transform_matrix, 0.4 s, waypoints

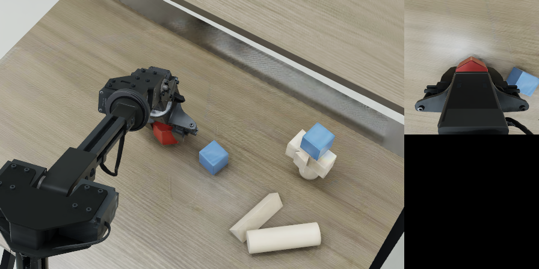R 377 121 31, 21 4 -98, 19 -98 0, 40. Camera 31 -188 844, 39 28 -88, 58 -81 0
matrix: 0.958 0.193 0.211 0.377 0.189 -0.981 0.039 0.121 0.214 0.003 -0.977 0.031; gripper: 0.040

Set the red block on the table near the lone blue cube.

matrix: 0.960 0.185 0.208 0.377 0.182 -0.983 0.037 0.123 0.211 0.002 -0.977 0.027; gripper: 0.028
